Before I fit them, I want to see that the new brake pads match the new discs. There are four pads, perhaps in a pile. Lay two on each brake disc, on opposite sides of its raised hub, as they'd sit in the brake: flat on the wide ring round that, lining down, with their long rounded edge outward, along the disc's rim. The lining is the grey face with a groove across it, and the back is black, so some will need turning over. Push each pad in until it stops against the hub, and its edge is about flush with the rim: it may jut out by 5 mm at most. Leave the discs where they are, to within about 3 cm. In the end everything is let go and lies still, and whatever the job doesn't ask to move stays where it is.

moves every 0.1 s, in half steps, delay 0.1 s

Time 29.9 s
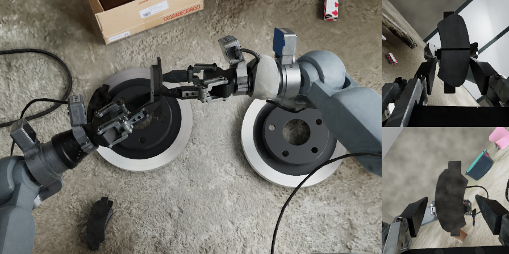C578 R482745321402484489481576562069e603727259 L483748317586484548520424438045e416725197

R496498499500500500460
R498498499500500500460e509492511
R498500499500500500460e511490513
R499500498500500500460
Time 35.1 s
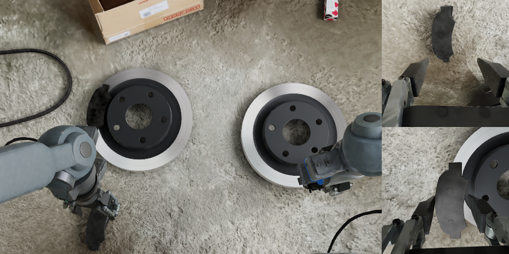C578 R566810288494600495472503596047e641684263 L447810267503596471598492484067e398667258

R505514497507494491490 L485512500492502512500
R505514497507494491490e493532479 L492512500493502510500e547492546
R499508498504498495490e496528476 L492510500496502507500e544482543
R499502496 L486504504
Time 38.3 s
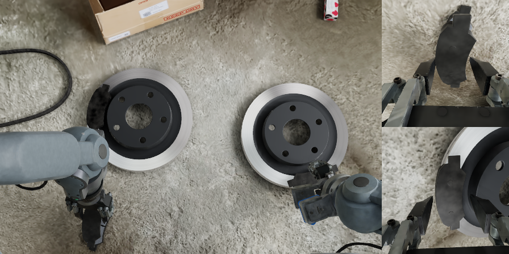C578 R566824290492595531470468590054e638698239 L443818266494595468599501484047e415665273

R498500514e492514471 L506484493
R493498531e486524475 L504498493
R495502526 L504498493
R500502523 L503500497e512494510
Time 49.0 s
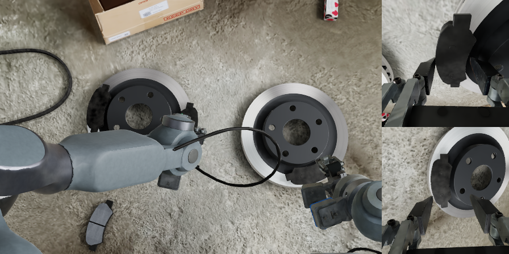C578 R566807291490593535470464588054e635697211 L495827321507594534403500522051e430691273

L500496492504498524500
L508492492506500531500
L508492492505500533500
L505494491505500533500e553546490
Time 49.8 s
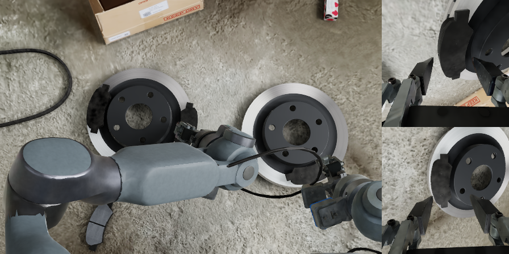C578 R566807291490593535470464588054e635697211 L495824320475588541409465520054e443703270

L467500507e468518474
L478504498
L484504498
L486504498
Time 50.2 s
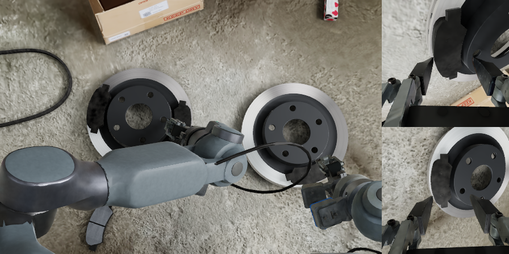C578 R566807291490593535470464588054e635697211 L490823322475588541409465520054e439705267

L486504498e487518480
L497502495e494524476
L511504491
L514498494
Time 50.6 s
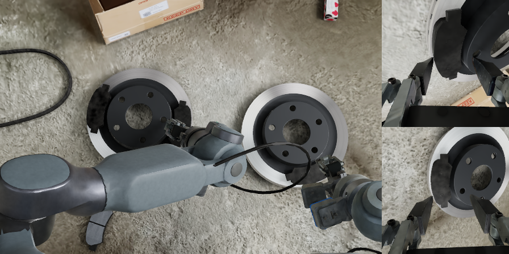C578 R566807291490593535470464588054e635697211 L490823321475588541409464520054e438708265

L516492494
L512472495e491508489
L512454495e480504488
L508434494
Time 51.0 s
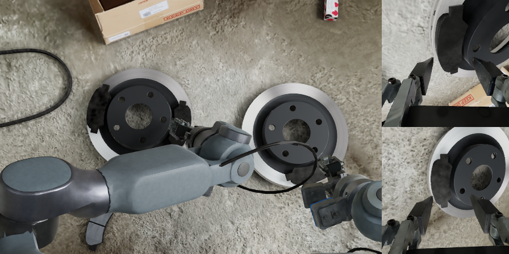C578 R566807291490593535470464588054e635697211 L492819321473587541409463520054e438708264

L505418495
L506444500
L508482500
L500504494
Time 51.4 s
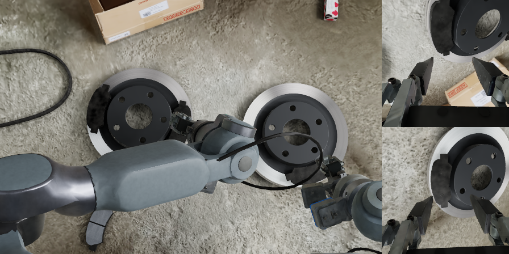C578 R566807291490593535470464588054e635697211 L493807321474587541409464519054e434706264

L497504495
L497504495
L497504495
L499502496
L499502498
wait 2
L481488480495502496514
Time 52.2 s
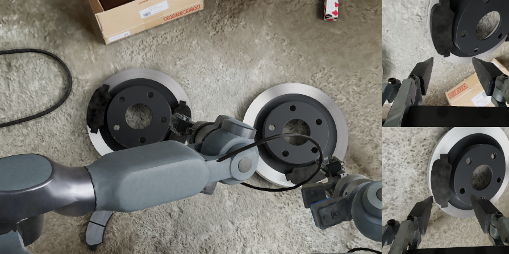C578 R566807291490593535470464588054e635697211 L493808320474587541409464520054e432705264

L463474461490502493514
L466470466491502493510
L473476463492502492500
L465486453490502491500
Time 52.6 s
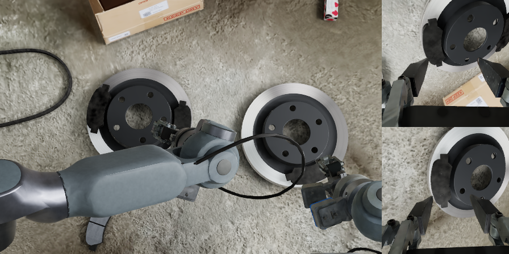C578 R566807291490593535470464588054e635697211 L486804313477591535408468523068e423702261

L455488452490502493500e443458488
L460490451490502493500e447454489
L455492454491504495500
L454496450489502495500
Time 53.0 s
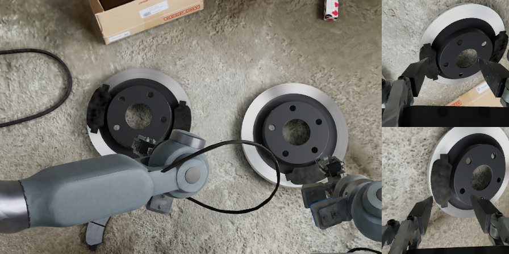C578 R566807291490593535470464588054e635697211 L477803303482594528407475526068e411695257

L474496468493502496500
L474498468495502495500
L464502457491502493500e461464477
L449504446489500495500e456458473
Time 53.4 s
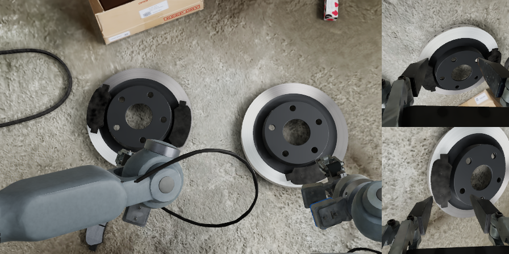C578 R566807291490593535470464588054e635697211 L469803294486597522406480528068e403690252

L469498471495502496500
L469504469495502496500
L464508457491502493500
L449510446489500495500
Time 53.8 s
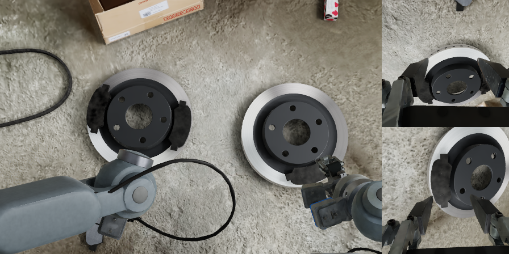C578 R566807291490593535470464588054e635697211 L462804286490598516406486530068e396684246

L471504469493500496500e480470488
L473508472493502496500e485468494
L464512465491504493500
L455516459491502495500
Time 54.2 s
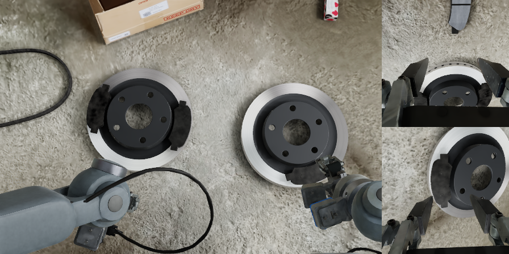C578 R566807291490593535470464588054e635697211 L455806277494599510406492532068e391679241

L470512475
L479516486496500499500e498484506
L483520487495500496500e502484515
L482520491494500498500
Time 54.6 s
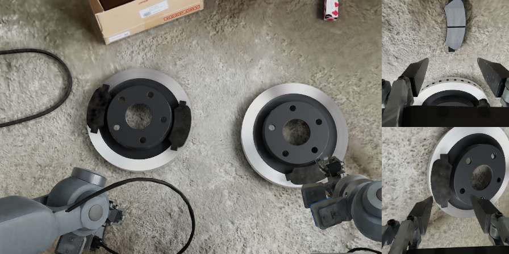C578 R566807291490593535470464588054e635697211 L450809271497600505406495533068e388676238

L485518494
L488514497498500499500
L491512493e504490514
L491512495498500499500e505486518
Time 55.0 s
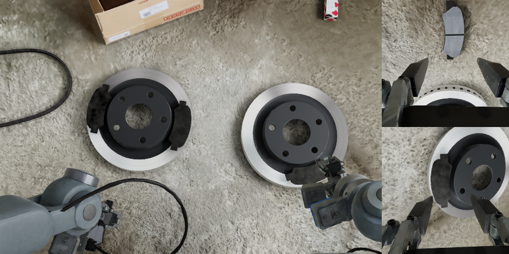C578 R566807291490593535470464588054e635697211 L447813269499600502406498533068e388675239

L490510497496502499500
L490510499
L491508502
L498504501
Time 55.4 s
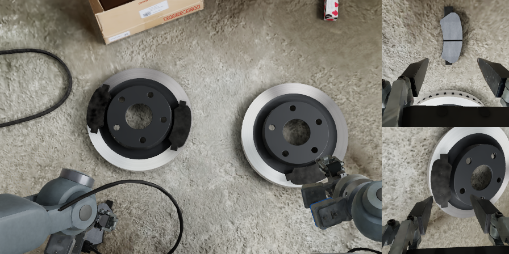C578 R566807291490593535470464588054e635697211 L445815268499600500406499534068e389674241

Le504492509
Le503492511
L498498506
L499498504
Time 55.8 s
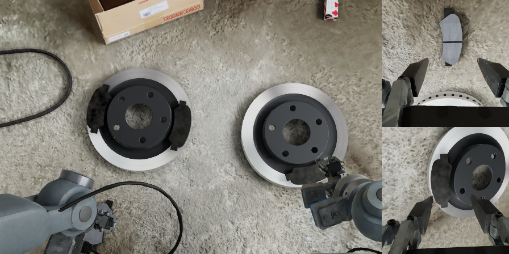C578 R566807291490593535470464588054e635697211 L445815267499600500406499534068e389673242

L501500504
hold
hold
hold
hold
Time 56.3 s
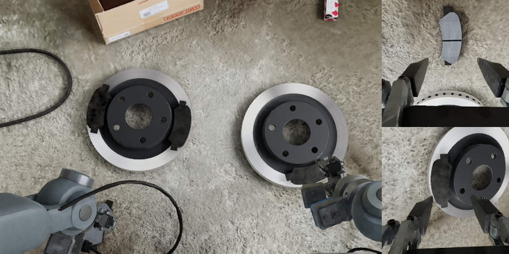C578 R566807291490593535470464588054e635697211 L445815268499600500406499534068e389673242

hold
L500530500
L500560500499498498500
L495546496
L490542499
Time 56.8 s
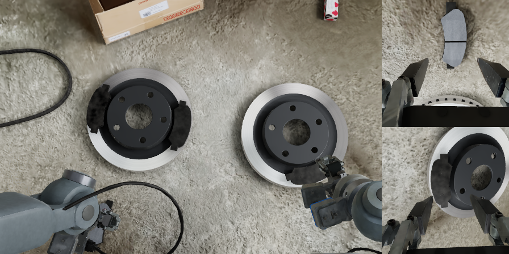C578 R566807291490593535470464588054e635697211 L446822268501600500406501533068e392677244

L499552502
L498550499
L496538499
L496526501
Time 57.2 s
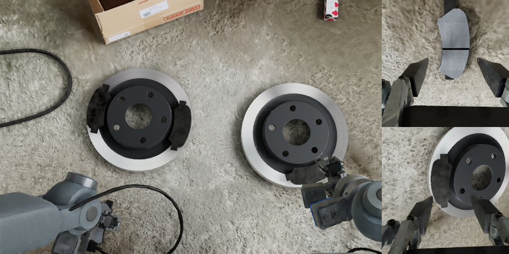C578 R566807291490593535470464588054e635697211 L445831268500600499406501533068e395682246

L498518499
L500508500500498500460
L500504500500498500460
L500502500500500500460
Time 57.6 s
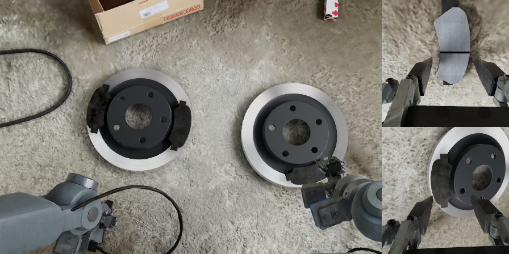C578 R566807291490593535470464588054e635697211 L445834268500600499405500532057e396684246

L500502500502500501460
L500492500501500502460
L500482500500500500460
L500456500
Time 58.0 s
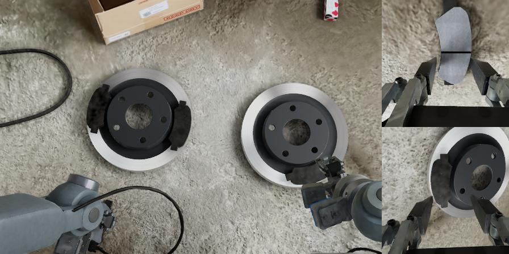C578 R566807291490593535470464588054e635697211 L445833268500600500405500532045e395684246

L500436500
L506422500
L509416498500502500490
L508446500
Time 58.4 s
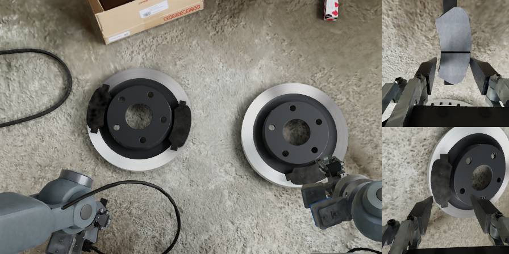C578 R566807291490593535470464588054e635697211 L444823268499600499405500532045e391677244

L510480501
L507496498
hold
hold
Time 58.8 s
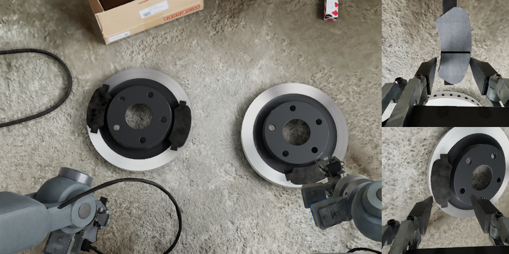C578 R566807291490593535470464588054e635697211 L445816268499600500405499532045e389673242

hold
hold
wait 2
R496486501489502511514 L503482503508502486490
R489472501479502523514 L509464507516506471490
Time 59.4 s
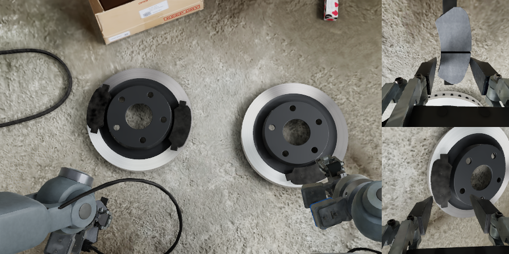C578 R566807290488594532471465589056e636697212 L446815268502600501406501533045e388672240

R489460518481502524510 L507456510519506468490
R485462517478502525500 L517454513519508468490
R474464518478502525500 L523450521520508466490
R475466522479504523500 L528448526518506466490
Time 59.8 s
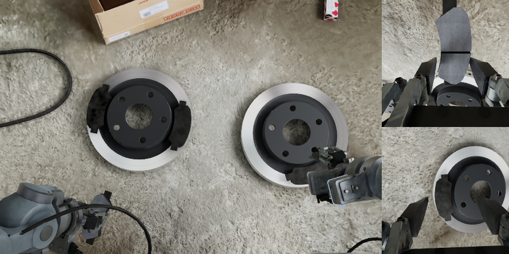C578 R560800291469594516478477595068e638695215 L449806271526596514410519540045e381665227

R467468522478504525500 L529446531517506469490
R466468524481502524500 L530446535518506472490
R480480521488502513500 L520464526514504481490
R476482518488502513500 L519466528511504482490
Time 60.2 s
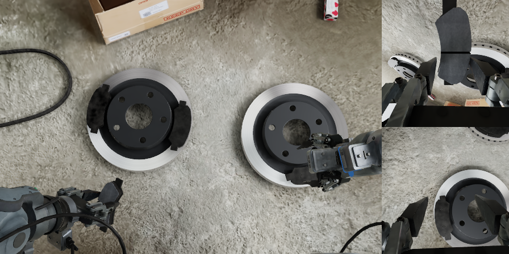C578 R553793293453588503483488598068e636699220 L456795276547585523418533547045e379661218

R461476514484502519500 L530454535515504477490
R464478517487502517500 L527456539514504481490
R461478514485502517500 L528458533512504480490
R454476514483502518500 L533454536515504477490
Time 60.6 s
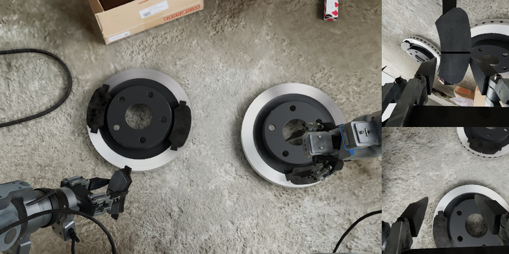C578 R545787296443582494485496599068e634704226 L462787282560575528425540553045e378661216

R458476517485502517500 L532456536514504479490
R456476517485504517500 L534458534512506478490
R448474515482504520500e490514545 L537452537515506475490
R454478514484502519500e495506546 L532460534514504479490e503520505
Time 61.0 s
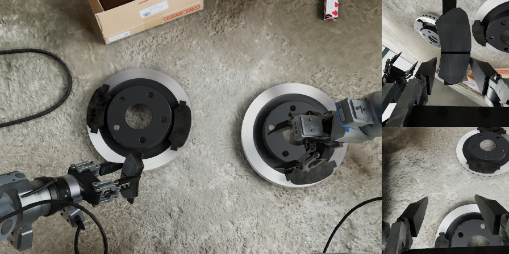C578 R537782298434574487487505599068e630709231 L469778288571563532433546558045e379662217

R460480518483502516500 L531462529515504477490e504524507
R446474514480502521500 L538454534516506471490
R457480513485502517500 L526466526512506480490
R459480512483502516500e493502540 L522468525514506481490
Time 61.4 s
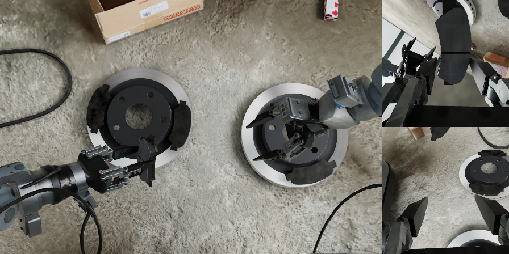C578 R525776301423560479486516598068e626713239 L477769294583544535445551566045e380666220

R449470513479502523500e490504549 L532458528518506472490
R470488512488502513500 L522474519512504480490
R471488508486502515500 L517480515512504480490
R457472507477502523500e477514531 L522466519516506471490
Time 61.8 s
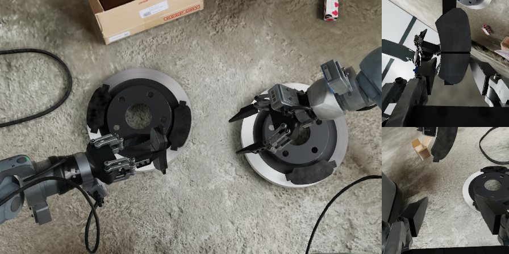C578 R516770303415545474485526595068e623716247 L483761299590526534457552574045e382672225

R451470511476504527500e476514535 L526464520519508468490
R460478508477502525500 L520468516519506468490
R468480504477502523500 L509488511511502482490e516548500
R478484504483502518500e486506521 L501504504e506526487
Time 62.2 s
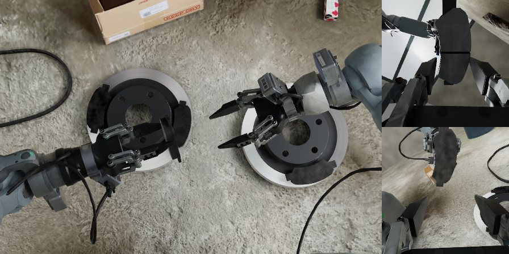C578 R507764304408526469480537591068e618719251 L488753301595502532472551581045e386681230

R484488504486502515500e500494523 L497498503
R493500502490502507500 L498498501
R494500500492502506500
R492492500491502510500
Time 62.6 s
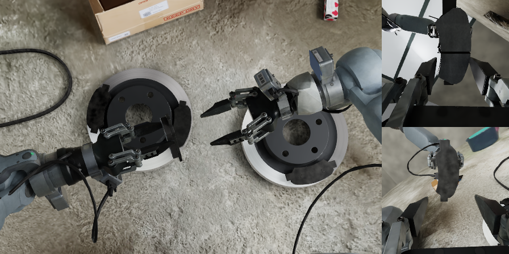C578 R503760304406511469477545586068e615720255 L488754302595500532472550582045e387684228

R492490500491500510500e503492519 Le499512487
R492492500491500510500e506488524 Le500512484
R494498500490500507500
R496500499493502504500
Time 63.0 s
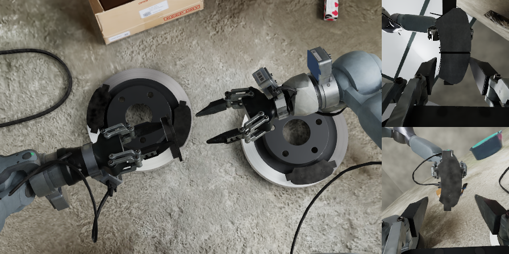C578 R501757304405502469474548584068e615720257 L488753302595500532472550582045e387685227

hold
Re507492510
Re507492510
hold
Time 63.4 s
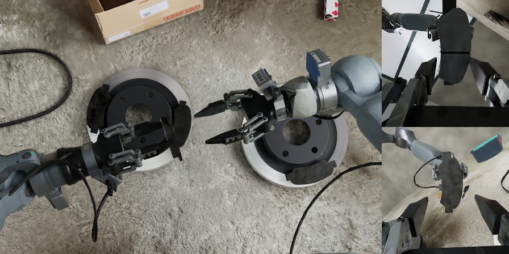C578 R501757304405499470473550582068e615720257 L488753302595500532472550582045e387685226

hold
hold
hold
R475500493
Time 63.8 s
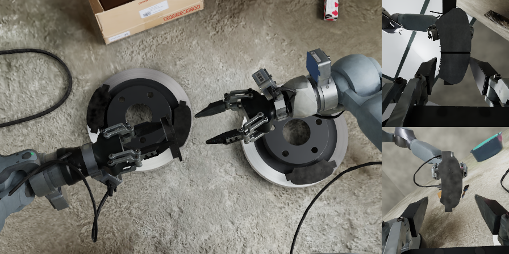C578 R501757304405499470473550582068e615720257 L488753302595500532472550582045e387685226

R452500485
R446498479500496500500
R451498482e489502518
R465498490e495496517
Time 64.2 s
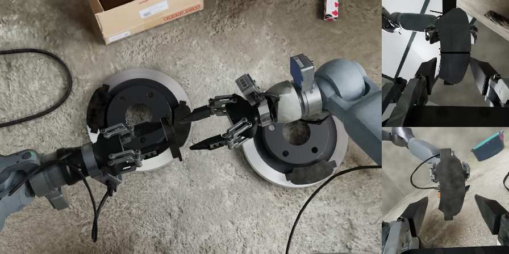C578 R492758301405500469473550582068e612722258 L488753302595500532472550582045e387685226

R476500489
R487500494 Le501510488
R490498497 Le502512486
R496500499500500500460
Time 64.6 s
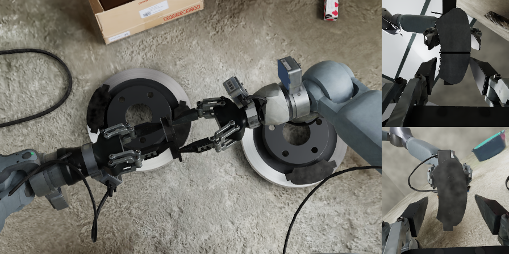C578 R488757300405500469473550582068e611722259 L488754301595500531473550582045e387686225

R498500499500500500460e507490512
R498500499500500500460e508488515
R501502498500500500460
R501502498500500500460
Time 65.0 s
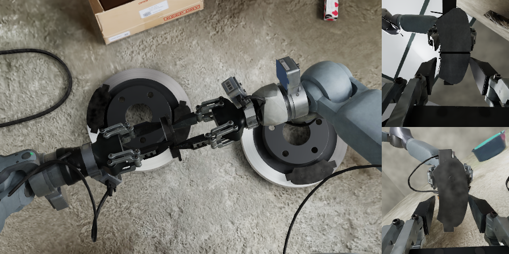C578 R487757300405499469473550582047e612720261 L488753302595500532472550582045e387686225

R501500498500500500460
L499498502500500500524
Re506490514 L499498502500500500524e501510490
R502500501e508488517 L488500497500500500520e499508483
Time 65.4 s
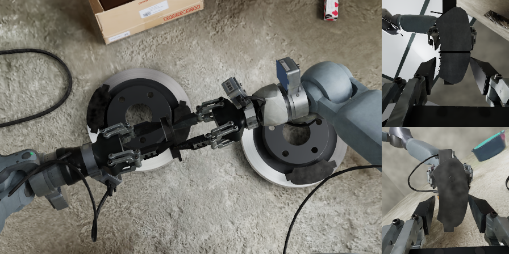C578 R488758299405500469473550582047e612720261 L488753302595500532473550582054e387687224

R505496504 L476504489500500500506
R520496510 L455506483
R536496514 L438506483
R536502518507498491490 L428510482
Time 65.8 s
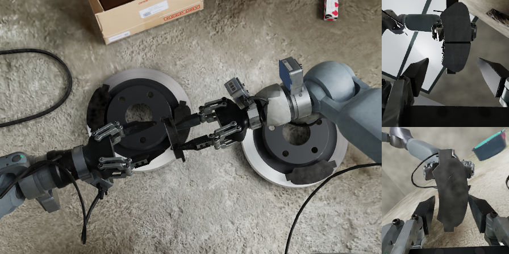C578 R489758300405500468473550582047e614719263 L484752300595498531474549583067e386687221

R532506519513496483490 L427510480
R524498517513494483490 L436508482
R522500517513494483490e527460530 L434508484
R526508518516494481490e524458532 L431506481
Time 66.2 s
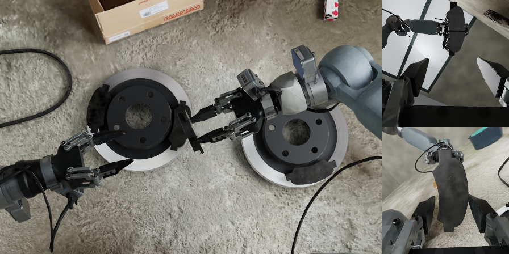C578 R497760303407514466476547585047e619713266 L469752295595499531474549583067e384684216

R525508515514494481490 L434510484e495500472
R531512523514492479490 L463510492e500506479
R539520530518490474490 L488506499
R548524538520492474490 L498504499
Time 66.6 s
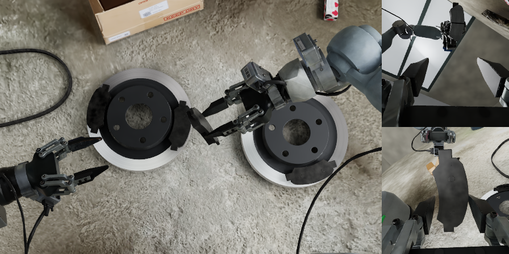C578 R502764306412530464478542588047e623707271 L460753293595499532473549583067e383684212

R547526540519492476490 L499504498
R530518525511494482490 L499506498
R530518527511496484490 L499506498
R542530535514494481490 L498504499
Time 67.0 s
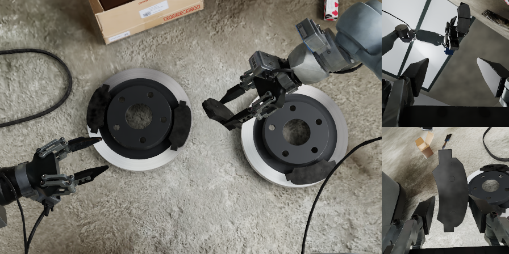C578 R512770314422551464480534592047e624701276 L460753293595499532473549583067e383684212

R540528534511494482490
R540528536511496482490
R544534537512494480490
R544534535511496482490
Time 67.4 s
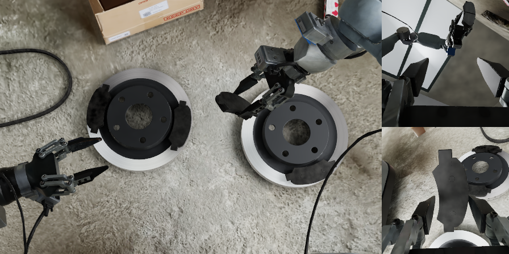C578 R519776320430563466480529594047e624699279 L460753293595500532473549583067e383684212

R541534538513496483490e498478522
R544538537514494481490e495480524
R543536539514494481490
R541536538514496481490
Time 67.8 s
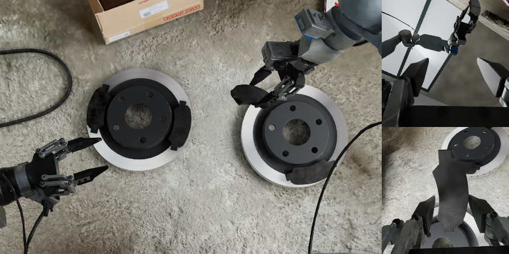C578 R530785328444577470479522595047e623696283 L460753293595500532473549583067e383684212

R541540538514494479490
R533534530511496482490
R533536532514496481490
R538544535517492476490
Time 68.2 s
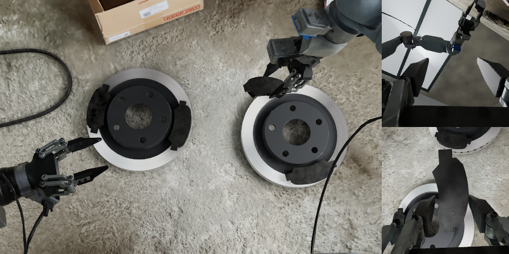C578 R538794335457587476478516596047e621695286 L460753293595500532473549583067e383684212

R524530525511494482490
R521528522511496482490
R528534526515494477490 Le500506492
R519524516511494484490 Le501506490
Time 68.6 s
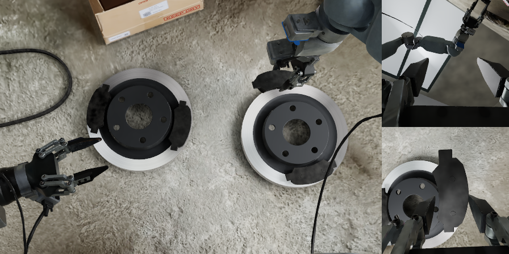C578 R545802341473595484476510596047e618695289 L460753293595500531473549583067e383684212

R509520511510496486490
R513524514513496483490
R509522511510494486490
R503514505507494491490
